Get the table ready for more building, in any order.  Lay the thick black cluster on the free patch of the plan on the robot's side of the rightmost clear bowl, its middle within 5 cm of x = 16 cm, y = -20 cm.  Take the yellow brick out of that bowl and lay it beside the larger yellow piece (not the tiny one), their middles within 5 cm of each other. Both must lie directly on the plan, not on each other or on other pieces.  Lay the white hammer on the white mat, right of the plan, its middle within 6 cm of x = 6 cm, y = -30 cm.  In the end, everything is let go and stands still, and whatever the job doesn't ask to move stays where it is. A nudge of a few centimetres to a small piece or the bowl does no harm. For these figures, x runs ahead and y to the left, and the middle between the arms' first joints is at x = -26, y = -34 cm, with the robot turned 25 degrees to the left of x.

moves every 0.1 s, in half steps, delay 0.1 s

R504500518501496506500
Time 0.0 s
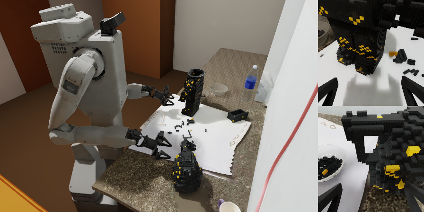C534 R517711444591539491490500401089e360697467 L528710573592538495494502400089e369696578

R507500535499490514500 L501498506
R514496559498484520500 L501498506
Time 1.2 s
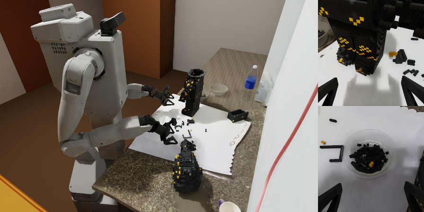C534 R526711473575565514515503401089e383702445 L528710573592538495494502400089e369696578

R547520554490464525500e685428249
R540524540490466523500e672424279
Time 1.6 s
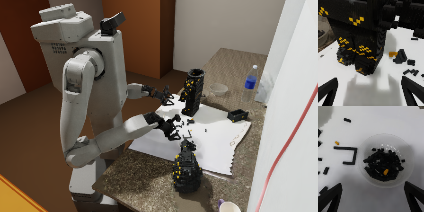C534 R530712483568569525529505404089e398698424 L528710573592538495494502400089e369696578

R549520533493460507500e654408345
R554520541494456503495e654406365
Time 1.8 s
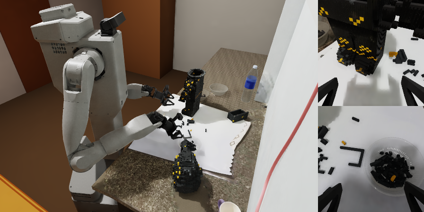C534 R533713488565570530537505407089e406694415 L528710573592538495494502400089e369696578

R561518548496450498495e656406387
R554512535496460498500e632418409
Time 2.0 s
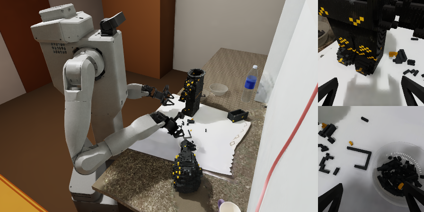C534 R535714492562570536546506411084e414691409 L528710573592538495494502400089e369696578

R560510544500456496500e634420427
R565508554501450494500e638424447
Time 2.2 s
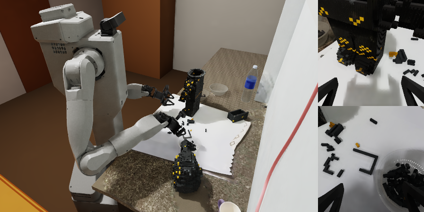C534 R537715496558569543554506416084e422687405 L528710573592538495494502400089e369696578

R558504539499460494500e615436459
R563502548501456492495e616440477
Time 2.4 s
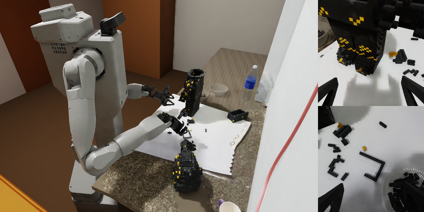C534 R539716501553568550562508422084e429683402 L528710573592538495494502400089e369696578

R568500558501452490495e620446493
R558498543501464492500e596458497
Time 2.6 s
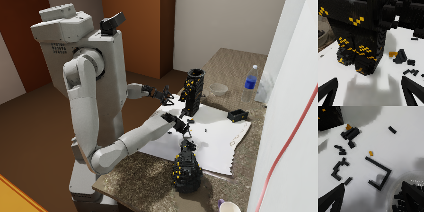C534 R542717505548567556571508430079e436680401 L528710573592538495494502400089e369696578

R561498548501462492500e595462511
R562494558503458490500e597468525
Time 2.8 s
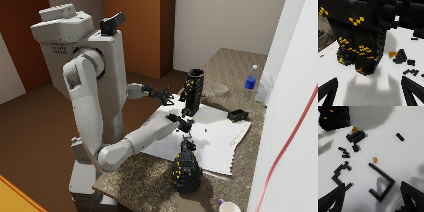C534 R546718510542566562579508439079e444677402 L528710573592538495494502400089e369696578

R550492541501472492500e569480524
R548490542501474492495
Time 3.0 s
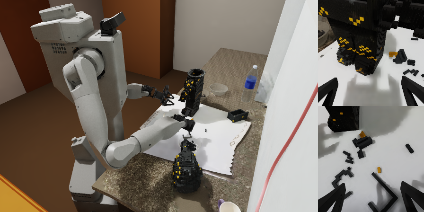C534 R550718515536564568586506449079e451675404 L528710573592538495494502400089e369696578

R543496552505468491495
R533506533502480496500
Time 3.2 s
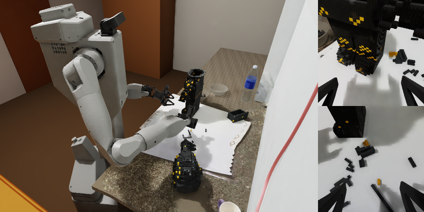C534 R552718520528562573591506460074e457673407 L528710573592538495494502400089e369696578

R538498539501480494500
R535498547503472494500
